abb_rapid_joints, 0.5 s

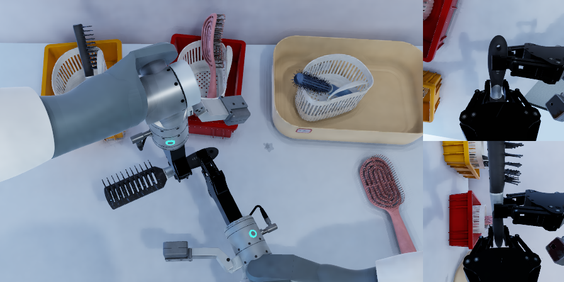R joints 64 37 -114 -114 -3 55 -46, 447 4 144, 90 44 1, -1 1 100, 19. L joints -123 9 131 -85 -107 61 -18, 425 51 148, 0 0 -100, -90 -44 0, 23. Camera 148 -2 852, 43 -1 -90, 1 -100 2
T_ROB_R: MoveAbsJ [63.8,37.2,-114.5,-113.6,-3.3,55.2,-45.6], vmax, fine, tool0;
T_ROB_R: g_MoveTo 18.8;
T_ROB_L: MoveAbsJ [-122.7,9.5,130.9,-84.7,-107.3,60.7,-17.6], vmax, fine, tool0;
T_ROB_L: g_MoveTo 23.3;

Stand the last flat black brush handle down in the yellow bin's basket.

T_ROB_R: MoveAbsJ [63.8,37.9,-113.9,-114.0,-4.1,54.1,-44.2], vmax, fine, tool0;
T_ROB_R: g_MoveTo 0.0;
T_ROB_L: MoveAbsJ [-126.2,9.5,131.0,-84.6,-106.0,62.0,-21.9], vmax, fine, tool0;
T_ROB_L: g_MoveTo 62.9;
